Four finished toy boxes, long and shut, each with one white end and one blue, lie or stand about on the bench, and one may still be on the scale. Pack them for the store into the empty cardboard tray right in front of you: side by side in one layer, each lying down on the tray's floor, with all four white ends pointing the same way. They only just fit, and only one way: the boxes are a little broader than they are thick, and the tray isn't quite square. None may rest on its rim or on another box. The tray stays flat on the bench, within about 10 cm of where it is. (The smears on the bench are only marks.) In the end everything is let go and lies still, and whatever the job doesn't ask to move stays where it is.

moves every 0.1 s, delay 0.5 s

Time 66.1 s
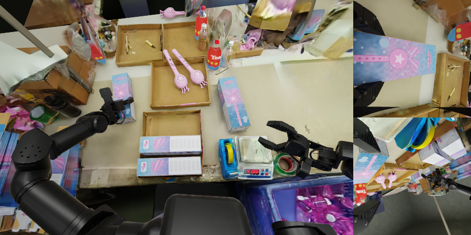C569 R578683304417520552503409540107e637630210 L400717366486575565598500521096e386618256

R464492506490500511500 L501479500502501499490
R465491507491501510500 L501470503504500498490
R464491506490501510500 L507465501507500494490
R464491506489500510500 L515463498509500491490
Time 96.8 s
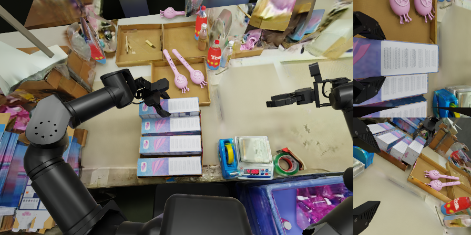C569 R594683336423562514559561552107e625626248 L477697338543590503504502400080e407601274

R509504498 L501500488
R511504498499503500500 L501500488e493503496
R509503498 L501500489e494504497
R508503498 L502500490
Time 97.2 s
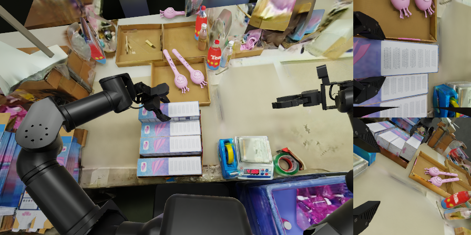C569 R600684335423562516560561551107e626625247 L477697333543590503503502400080e404600271

R507502498500501500500 L502500490
R507503498 L502500490
R507503498500502499500 L501500490
R505503498 L501500493
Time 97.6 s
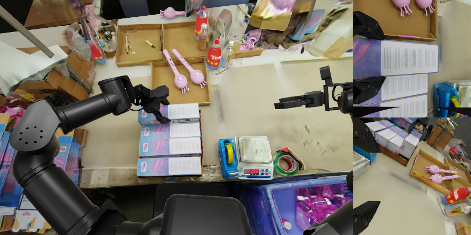C569 R603685334424563517562562549107e626625247 L477696330543590503504502400081e402600270

R502501498 L501500495
L500500496
L500500496
L501500496
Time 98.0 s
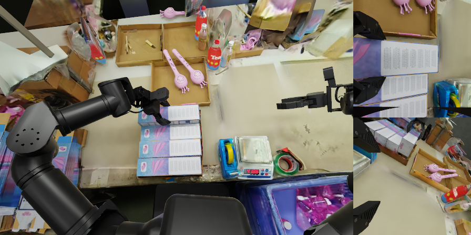C569 R606685334425563519563561548107e626625246 L477697328543590503504502400081e401600269

L501500496
L500500497
L500500498
hold
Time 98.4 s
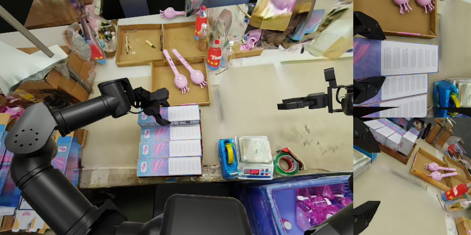C569 R606685334425563519563561548107e627625245 L477696327543590503503502400080e400600269

hold
L501498508497500503490
L502496517495501506490
L503503517496501505490
L501511512498500503490
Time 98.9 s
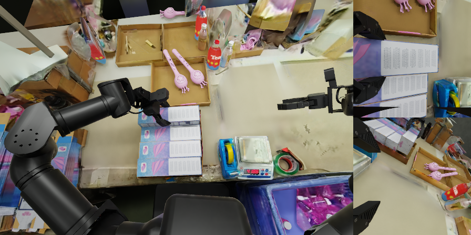C569 R606685334425563519563561548107e627625245 L477696327543590502503501400080e402600270

L501510508
L504504507500499500490
L505501508
L505500508500500500490
L503503507501500499490
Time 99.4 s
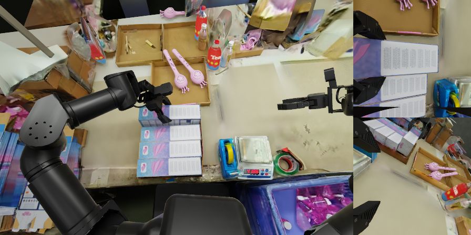C569 R606685334425563519563561548107e627625245 L478698330537593494502493400081e408600274

L500506507502499498490
L498507507502499498490
L498507507502500498490
L498511506502500498490
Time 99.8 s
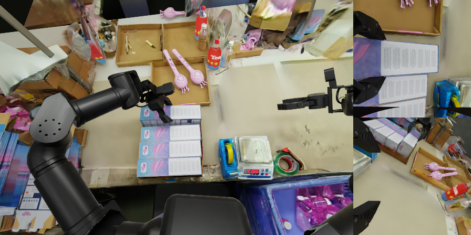C569 R606685334425563519563561548107e627625245 L480699330537592492502490400081e410602276

L497514505501499498490
L497511505
L497509505
L497508506502500499490
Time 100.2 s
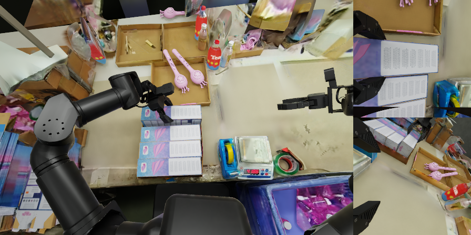C569 R606685334425563519563561548107e627625245 L480702331540591492502491400082e410604276

L497508505
L497508505
L497506505
L497506506
